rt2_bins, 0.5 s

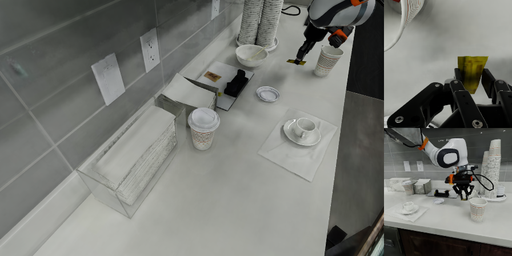R 629 -306 79, 17 -6 -98, -13 99 -8, 30. Camera 271 601 576, 51 -43 -74, -64 -77 1

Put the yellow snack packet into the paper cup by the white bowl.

0 115 107 152 112 175 167 166
